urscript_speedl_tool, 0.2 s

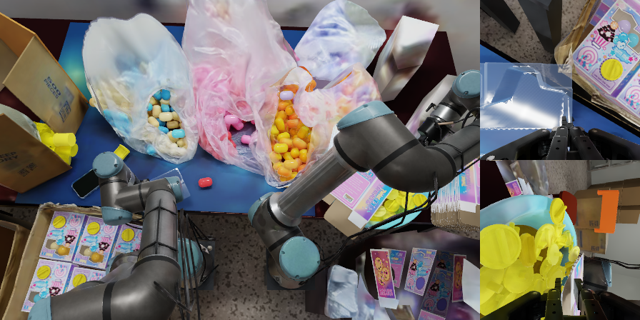R 523 1013 392, -58 47 -66, -23 -88 -41, 21. L -362 1164 334, 0 100 0, -88 0 -47, 1. Camera 1209, 0 93 38, 100 0 0

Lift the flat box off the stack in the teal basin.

speedl(in_tool([-0.001, 0.008, -0.006, 0.00, 0.02, 0.02]), a=5) # right
rq_move(252) # right
speedl(in_tool([-0.024, -0.047, -0.003, 0.00, -0.01, 0.68]), a=5) # left
rq_move(255) # left
